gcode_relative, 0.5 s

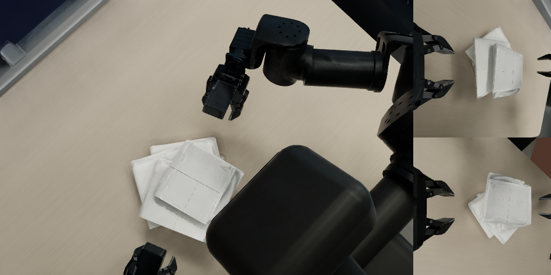R 311 -155 96, -16 39 -91, 93 38 0, 53. L 165 196 80, 18 -48 -86, -94 -35 0, 61. Camera 158 44 1168, 12 -12 -99, -70 -71 0

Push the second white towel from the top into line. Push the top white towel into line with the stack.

T1 G91 G1 X0.0 Y0.0 Z0.0 A0.0 B0.0 C0.0 S52.9
T2 G91 G1 X-0.6 Y-1.1 Z0.2 A0.1 B-0.1 C-0.2 S61.5
